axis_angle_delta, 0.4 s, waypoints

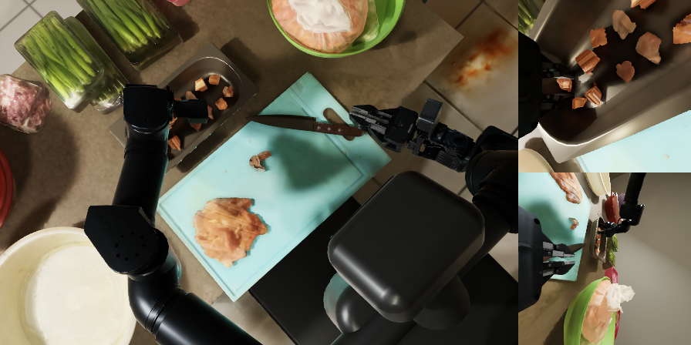R 253 -234 132, 90 32 -28, 32 -95 -6, 8. L 570 140 23, 6 28 -96, -80 59 12, 31. Camera 206 108 1012, 11 -11 -99, -68 -73 0

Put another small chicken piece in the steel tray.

right position: 0.0 0.0 0.0; rotation: -0.13 -0.03 0.99 0.1; gripper: 0.9
left position: -1.1 -2.3 6.2; rotation: -0.50 0.18 0.85 0.7; gripper: 3.8
